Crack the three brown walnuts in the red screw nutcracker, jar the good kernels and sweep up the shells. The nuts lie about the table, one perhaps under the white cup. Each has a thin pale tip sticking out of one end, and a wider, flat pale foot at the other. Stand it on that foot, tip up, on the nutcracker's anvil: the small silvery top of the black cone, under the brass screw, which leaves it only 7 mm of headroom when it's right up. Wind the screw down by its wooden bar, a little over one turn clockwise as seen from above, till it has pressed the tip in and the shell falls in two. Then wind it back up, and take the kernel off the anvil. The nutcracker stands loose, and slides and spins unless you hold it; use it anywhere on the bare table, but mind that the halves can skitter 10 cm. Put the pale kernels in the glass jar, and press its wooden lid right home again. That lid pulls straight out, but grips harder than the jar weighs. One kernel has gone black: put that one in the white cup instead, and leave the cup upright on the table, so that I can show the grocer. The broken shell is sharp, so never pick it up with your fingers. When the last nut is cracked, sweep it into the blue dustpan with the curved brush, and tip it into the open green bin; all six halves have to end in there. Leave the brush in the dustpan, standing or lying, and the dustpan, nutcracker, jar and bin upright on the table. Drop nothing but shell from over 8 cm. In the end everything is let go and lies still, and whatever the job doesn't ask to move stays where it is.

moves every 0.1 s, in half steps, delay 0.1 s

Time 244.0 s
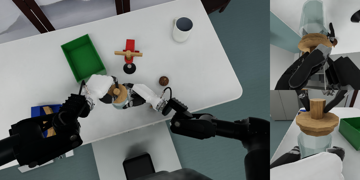C575 R481686297409534477475501597076e588641256 L477664297564576492512499599023e402594236

L398502521500486500490e463476458
R526476511500504500490 L377502526500482500490e462476451
R548452520 L373494531502482501490
R580432546504510501490 L373504531502482501490
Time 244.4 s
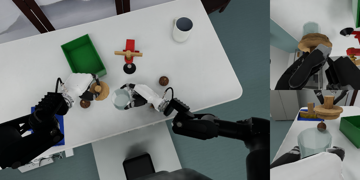C575 R486684298409535477477503597076e593638255 L455665301565576499502500600023e395592228

R599428558504514501490e575448479 L372518529500480500490
R600448572504516501490e560454478 L378534524500480500490
R591468575502514501490 L381544521500482500490
R574488594504512499490 L385556521498484499490
